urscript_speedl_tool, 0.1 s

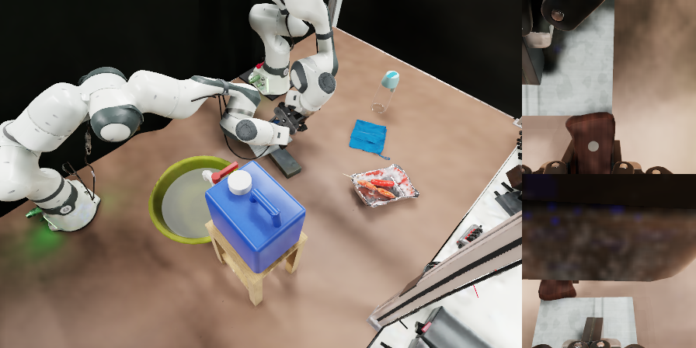R 89 946 840, 40 72 56, 52 33 -79, 1. L 124 956 921, -27 90 33, -53 -43 74, 28. Camera 1004, 0 82 57, 100 0 0

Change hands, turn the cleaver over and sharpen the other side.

speedl(in_tool([-0.006, -0.026, 0.008, 0.00, 0.00, 0.00]), a=5) # right
rq_move(255) # right
speedl(in_tool([0.001, 0.027, 0.013, 0.00, 0.03, -0.02]), a=5) # left
rq_move(255) # left
